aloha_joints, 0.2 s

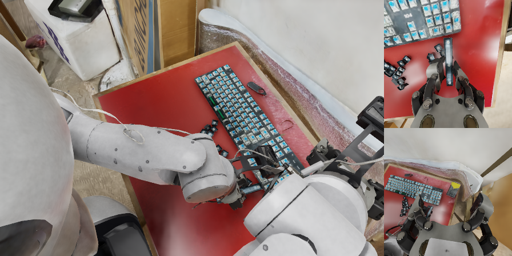R joints -71 -72 87 -129 -73 7 80, 485 -229 287, 82 11 -56, 15 -99 2, 121. L joints 67 -108 -42 -78 96 33 -75, 373 -119 45, 41 -12 -91, -28 -96 0, 17. Camera 166 -239 713, 27 43 -86, 85 -53 0
[1.174, -1.877, -0.740, -1.366, 1.680, 0.569, -1.318, 0.14, -1.245, -1.261, 1.511, -2.253, -1.281, 0.116, 1.395, 1.00]

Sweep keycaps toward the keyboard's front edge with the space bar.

[1.096, -1.906, -0.669, -1.265, 1.592, 0.599, -1.281, 0.00, -1.241, -1.231, 1.498, -2.252, -1.259, 0.147, 1.385, 1.00]
